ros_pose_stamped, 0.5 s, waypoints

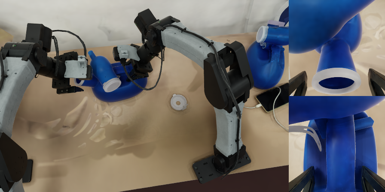R 409 -111 105, 4 63 -77, 100 -8 -1, 65. L 423 52 139, 6 -51 -86, -91 33 -26, 84. Camera 3 1 803, 38 -17 -91, -36 -93 3
right_pose: {position: {x: 0.4094, y: -0.1110, z: 0.1050}, orientation: {x: -0.693, y: -0.638, z: -0.243, w: 0.234}}
right_gripper: {position: 0.0649}
left_pose: {position: {x: 0.4232, y: 0.0518, z: 0.1387}, orientation: {x: 0.528, y: -0.807, z: 0.236, w: 0.117}}
left_gripper: {position: 0.0837}

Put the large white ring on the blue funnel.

right_pose: {position: {x: 0.4125, y: -0.1086, z: 0.1132}, orientation: {x: -0.689, y: -0.632, z: -0.264, w: 0.236}}
right_gripper: {position: 0.0659}
left_pose: {position: {x: 0.4206, y: 0.0811, z: 0.1726}, orientation: {x: 0.534, y: -0.802, z: 0.239, w: 0.116}}
left_gripper: {position: 0.0839}
